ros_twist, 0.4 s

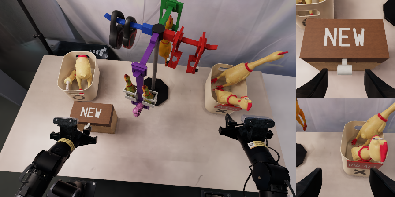R 292 -302 320, 86 1 -50, 1 -100 0, 60. L 227 272 225, 66 -1 -75, -1 -100 0, 49. Camera 53 10 902, 44 2 -90, 9 -100 2

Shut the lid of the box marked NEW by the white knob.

right_twist: {linear: {x: 0.000, y: 0.000, z: 0.000}, angular: {x: 0.00, y: 0.00, z: 0.00}}
right_gripper: {position: 0.060}
left_twist: {linear: {x: -0.003, y: 0.000, z: 0.019}, angular: {x: 0.00, y: -0.10, z: 0.00}}
left_gripper: {position: 0.050}
